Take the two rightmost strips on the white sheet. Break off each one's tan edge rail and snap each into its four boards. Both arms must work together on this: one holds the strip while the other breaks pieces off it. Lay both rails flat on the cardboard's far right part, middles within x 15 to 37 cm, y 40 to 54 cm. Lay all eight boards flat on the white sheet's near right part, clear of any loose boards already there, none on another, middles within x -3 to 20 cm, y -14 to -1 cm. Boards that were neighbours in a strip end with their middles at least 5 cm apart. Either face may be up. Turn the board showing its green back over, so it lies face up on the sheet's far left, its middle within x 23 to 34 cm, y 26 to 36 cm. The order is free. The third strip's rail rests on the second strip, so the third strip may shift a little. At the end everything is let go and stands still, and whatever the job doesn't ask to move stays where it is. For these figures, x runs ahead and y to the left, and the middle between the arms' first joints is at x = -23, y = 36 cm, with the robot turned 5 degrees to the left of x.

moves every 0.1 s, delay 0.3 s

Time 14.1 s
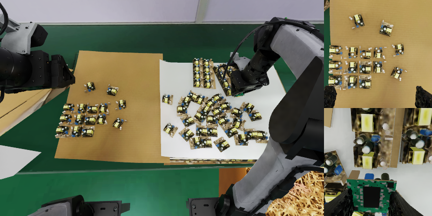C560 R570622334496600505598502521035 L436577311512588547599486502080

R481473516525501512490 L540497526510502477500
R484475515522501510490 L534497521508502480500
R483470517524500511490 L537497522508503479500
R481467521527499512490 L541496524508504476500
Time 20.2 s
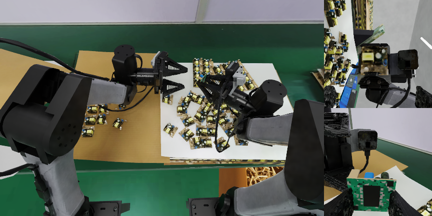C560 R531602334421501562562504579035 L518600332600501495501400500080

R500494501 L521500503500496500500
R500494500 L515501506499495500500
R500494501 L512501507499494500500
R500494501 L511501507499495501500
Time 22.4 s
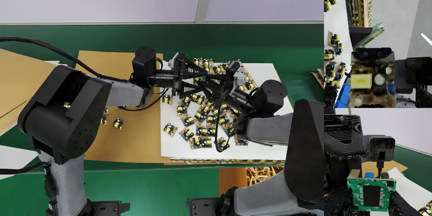C560 R531601334421501562562504579035 L532600329600500492500400499080

R500496501 L501502503
R500497501 L500502502
R500497501 L500502502
R500497501 L500502502
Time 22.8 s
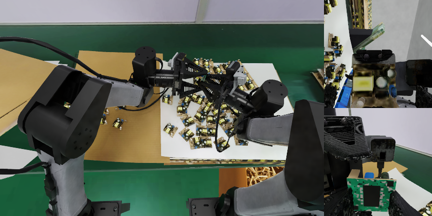C560 R531601334421500562562503579035 L532600330600500493500400499080

R500497501 L500502502
R500497501 L500502502
R500497501 L500502502
R500497501 L500502501
R500497501
R500498501
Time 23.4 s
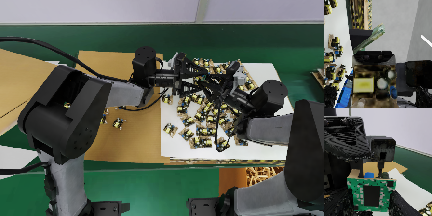C560 R531601334421500562562503579035 L532600330600500494500400499080

hold
hold
hold
hold
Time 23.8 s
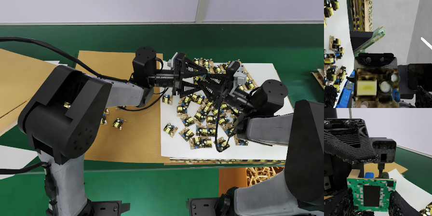C560 R530600334421500562562503579035 L532600331600501495501400500080

hold
hold
hold
L500498499500501500460
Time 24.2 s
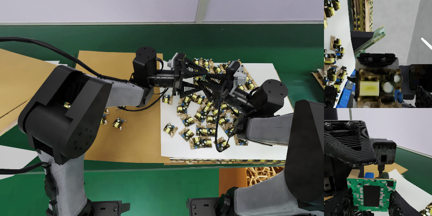C560 R530600334421500562562502579035 L532601331600501495501400500080

L500497500500501500460
L500497500500501500460
L500499500499501500460
R501498500 L500502500499501500466
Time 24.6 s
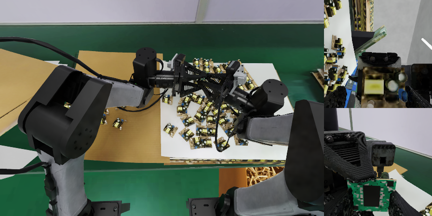C560 R530600334421500562562502579035 L532601331600501495501400501060

R501498500 L500502500499501500466
R501498500 L500502500499501500466
hold
R501498500
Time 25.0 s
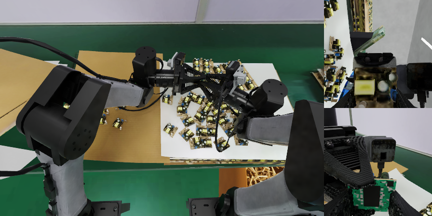C560 R530601334421500561561503579035 L532600331600501496501400499034

R501498500
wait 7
L500502500
L500502500
L500503500
L500503500
L500503499
L500503500
L500503500
L500503500
L500503500
L500503500
L500503500
L500503500
L500503499
L500503499
L500503499
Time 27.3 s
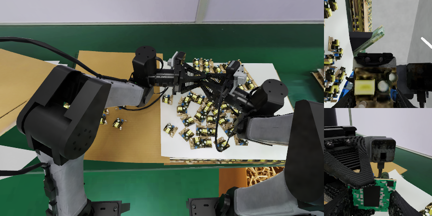C560 R530600334421500562562502579035 L532599331600500495500400499034

R499500500500499500514 L500503499
R499500499500499500509 L500503499
R500500500500499500507 L500503499
R500504500 L499498499
R500504500 L499498500
R499504500 L499498500
R499504500 L499498500
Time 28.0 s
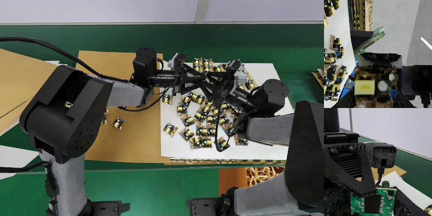C560 R530599334421499562562500579044 L532601331600501495501400501034

R507502495 L491496506
R514501489 L483495513
R525503489494504499500 L479497521505495504490
R533506491490509499500 L475499532509490508490
R532517497483512499500 L480501533513487513490
R528530503477513500500 L489496530518486515490
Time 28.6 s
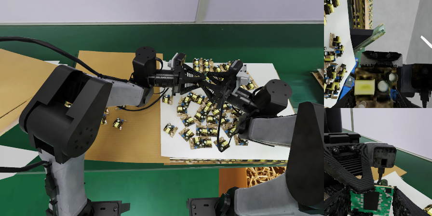C560 R533597333421499562562499579044 L531601331600501494501400501034

R527537508473514500500 L493492526522486517490
R529538510472516499500 L492487525524486518490
R530538510471516498500 L491482524526487519490
R530539508471516497500 L490480524526488521490
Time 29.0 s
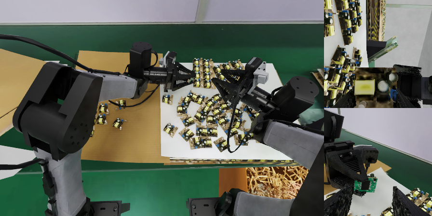C560 R542594332428504570570498572044 L526608339599514503514401499034

R529539505471516496500 L489481523526490522490
R529539502471515495500 L489482521525491523490
R528538501471514494500 L490483518524493524490
R528536500471513494500 L490482516524494524490
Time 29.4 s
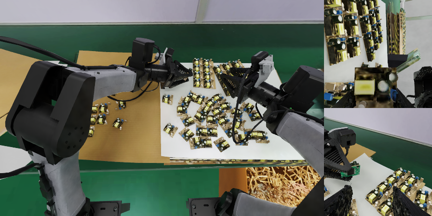C560 R551596337440520578580505560044 L524612345594531516533406488034

R527539499470512494500 L489480516523496525490
R527544498468511494500 L488479516523497525490
R527548496467510494500 L487479516523498525490
R526547495467510494500 L486482515522499526490
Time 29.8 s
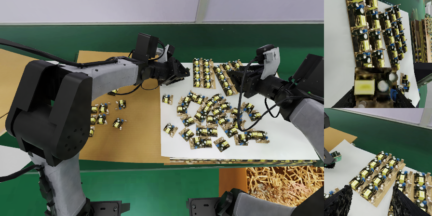C560 R559597340454537581588506547044 L522616349583549526555419479034

R525545493467508494500 L485485514520500527490
R524544492467507493500 L485486515519501527490
R522544491466506493500 L484489515518501527490
R520545489466505494500 L483496513516502528490
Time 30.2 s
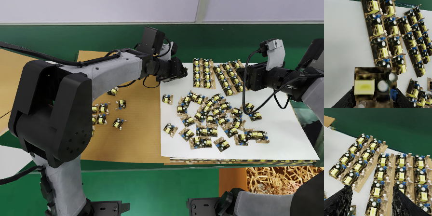C560 R568600343467555576593506536044 L519617352570564534572437470034

R520544487465504494500 L482502512514503529490
R518544486465502494500 L482506512513503530490
R516543485465501494500 L482509512512504530490
R514543484464500494500 L482511512511504530490
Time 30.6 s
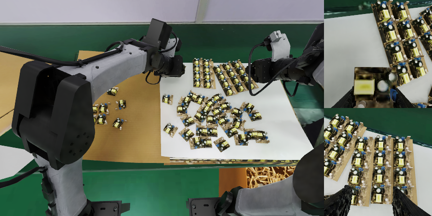C560 R578603346479572567596502527044 L516616355554573541583460461034

R514545484464499495500 L486514514510504525490
R512546483465499496500 L489516514509503519490
R507545480468498498500 L492512513508502513490
R501546479473498500500 L495505513507501509490
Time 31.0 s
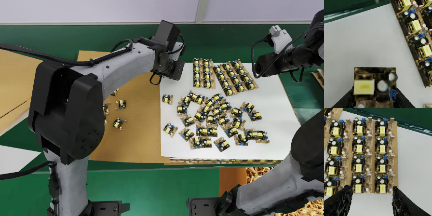C560 R586606350490585552597498523044 L513622357537582544588485455034

R497544480478498502500 L498498513507500506490
R495542483481498503500 L500496513507500504490
R495540486483497503500 L500497512507500503490
R495538488484497503500 L500499512506500503490
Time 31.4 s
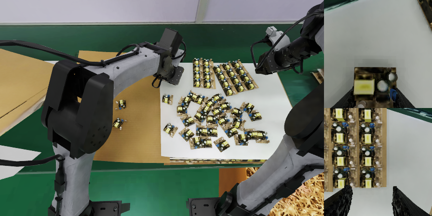C560 R591611351495592538597496522044 L511629358529585544588495452034

R494537488485497503500 L500500512506500503490
R494537489485497504500 L500501511506500503490
R494537489486497504500 L500503511506500503490
R494535489486497504500 L500503510505500503490
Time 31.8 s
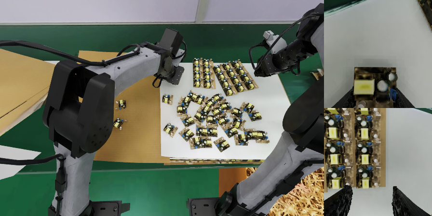C560 R592614351496594534597496522044 L512629359528585545588496452034

R493533487486497503500 L500503509505500503490
R493531486487498503500 L499503508504500503490
R492530486487498503500 L499503508504500503490
R492530486487498504500 L499503507504500503490
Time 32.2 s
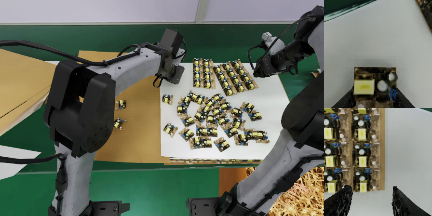C560 R593616352496594533597496522044 L512629360529584546588497452034

R492530486487498504500 L499503507504500503490
R492530486487498504500 L499503507504500503490
R492530486487498504500 L499503507504500503490
R492530486487498504500 L499503507504500503490
R492527486488498503500 L498503506503500503490
R493518488491498503500 L498503504502500503490
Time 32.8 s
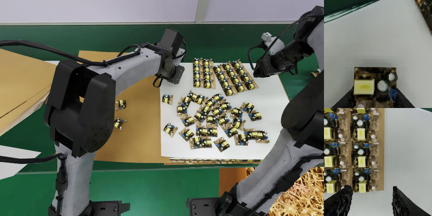C560 R593617352496594532597496522044 L512629360529584547588497452034

R496508490494499502500 L498503502
R497504492496499501500 L498503501
R498503493497499501500 L498503500
R498503494497499501500 L498503500
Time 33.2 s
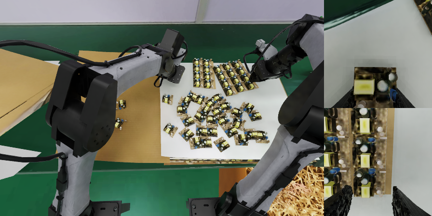C560 R592623350494596526597500524044 L512629361528582549587500452034

R498503494497499501500 L498503500
R498503494497500501500 L498503500
R498503494497500501500 L498503500
R498503494497500501500 L498503499
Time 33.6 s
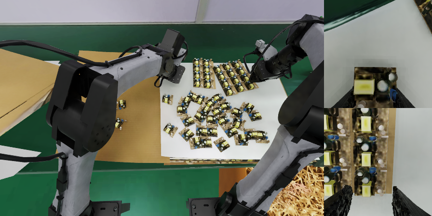C560 R592623350494597525597500524044 L512629362527582550587501451034

R498503494497500501500 L498503499
R498503494497500501500 L498503499
R498503494497500501500 L498503499
R498503496 L498503499
R499502497 L498503499
R499502498 L498503499
R499502499 L498502500
R499502499 L498502500
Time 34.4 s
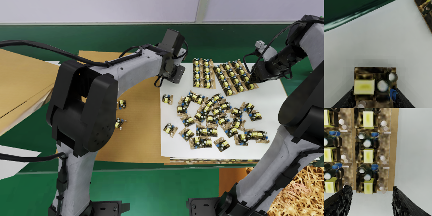C560 R592623349493597523597501524044 L512629362527582550587501451034

L498502499
R498507499499499501500 L497499498499500500527
R496513500499498501500 L497497497499500500527
R496518500 L495486494499500500523
R496522499 L494477490
R498522500 L492471488
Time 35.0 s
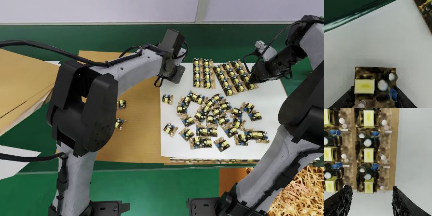C560 R591623349493597523597501524044 L513629362527582550587501451048

R500518502 L492467487
R500513504 L492462486
R500510503 L492459487
R500508502 L493456489
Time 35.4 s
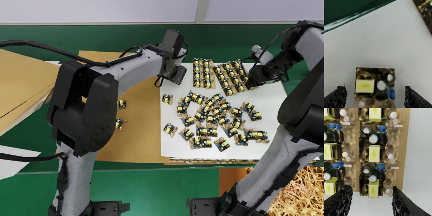C560 R590627348492598520597502525044 L513629362527582550587501451059

R499508501 L494453491
R499508501 L496450493503499497500
R499508501 L497448494504499497500
R499508501 L498445496506499496500
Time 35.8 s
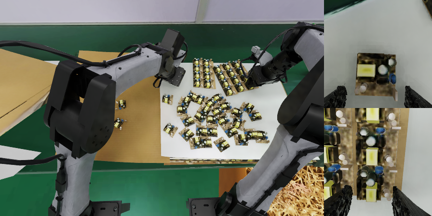C560 R591628348493597521597502525044 L511629359524585546587502451059

R499508501 L498444498507499495500
R499508501 L499444501508499494500
R499508501 L500446502508499494500
R499508501 L501448502508499494500
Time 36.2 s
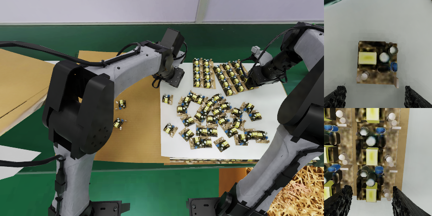C560 R591628348493597521597502526044 L509629357522587543587502451059

R499507501 L501449502508500494500
R499504501 L501448502508500494500
R499502501 L501448503508499494500
L502448502508499494500
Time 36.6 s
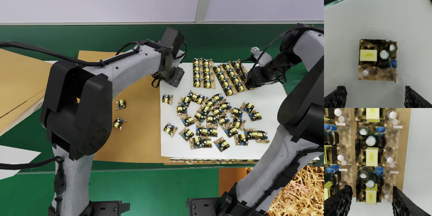C560 R591629348492597521597502526044 L509628356522588543587502451059

L502448503508499494500
L502448503508499494500
L502448504509499494500
L502448504508499494500
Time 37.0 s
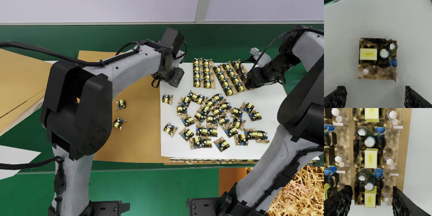C560 R591630348493597521597502526044 L509628356522588543587502451059

L501449503508500494500
L502449503508500494500
L502450503508500494500
L502450503508499494500
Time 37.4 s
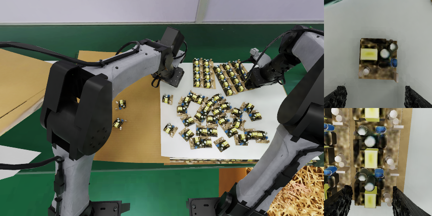C560 R591630348493597521597502526044 L509627356522588543587502451059

L502450503508499494500
L502450503508499494500
L502450503508499494500
L502450503508500494500
L502452503508500494500
L501461503507500494500
L501472501505500496500
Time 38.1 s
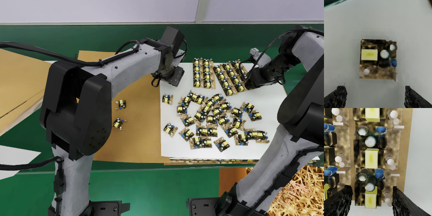C560 R591630348492597521597502526044 L509626356522587543587502451059

L501478500504500496500
L502478499503500496500
L501478500503500496500
R500499500500500500460 L506476498503499491518
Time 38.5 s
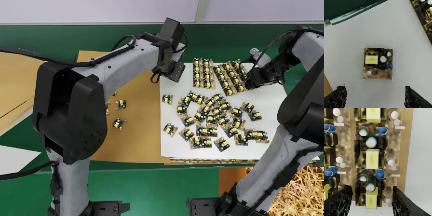C560 R590630348492597521597502526044 L509620357524585546587502451059

R500499500500500500460 L510473495502499486518
R500500500500500500479 L515470492500498479509
R500499500500500500478 L521467490500498473500
R502490500500500500478 L524466491499498469500
R503481501 L525466492499498467500
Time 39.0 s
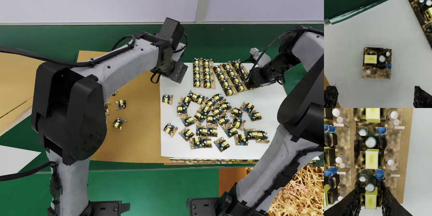C560 R590630348492597522597502526023 L510620356526585546588499452077

R503466499 L523466494499499468500
R502454498501501500490 L522465494499500470500
R501451493 L521464495500501472500
R492461479501504501490 L520464494500501473500
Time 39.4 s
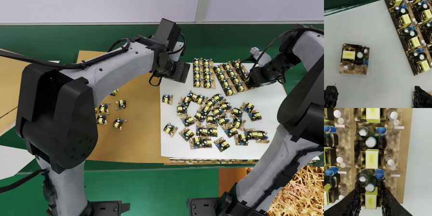C560 R590630348492597522596502526023 L514617352539581543588481455077

R484469466501506501490 L519464492500502474500
R479472458502507501490 L518465492500502475500
R480466463508509499490 L517464492500503475500
R480464469511510498490 L516463491499503474500
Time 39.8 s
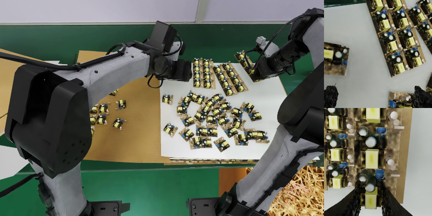C560 R590620347492597522596502526023 L519615350556573539582459460077

R481469472512510498490 L515463491499504475500
R481473474512510498490 L515463489499504475500
R481476474511511498490 L516462488499505475500
R481476474511511499490 L515463487499506475500
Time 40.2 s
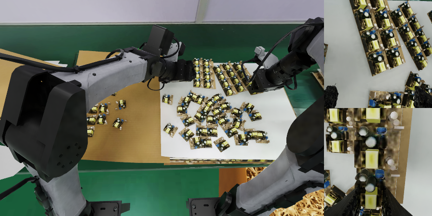C560 R581616332491597521598504521023 L522614347567565536574444463077

R482475473511511498490 L514462487499506475500
R482476472511511498490 L513462486499507475500
R482477471510511498490 L512461485499507476500
R483479470510511498490 L512460484499508476500
